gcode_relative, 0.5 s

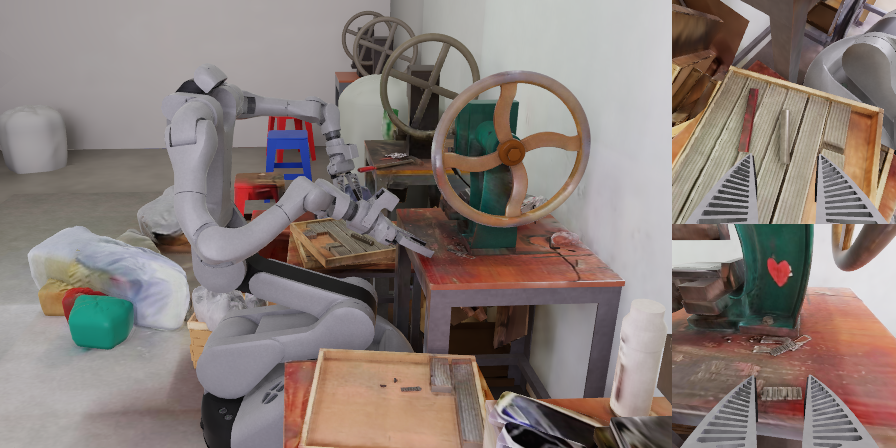R 605 -81 233, 83 25 -50, 28 -96 -1, 58. L 357 491 174, 30 -30 -90, -70 -71 0, 71. Camera 527 -1768 915, -9 93 -34, 99 10 0

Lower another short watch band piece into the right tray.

T1 G91 G1 X0.1 Y0.3 Z-0.5 A0.1 B0.0 C-0.2 S47.1
T2 G91 G1 X0.0 Y0.0 Z0.0 A0.0 B0.0 C0.0 S71.7
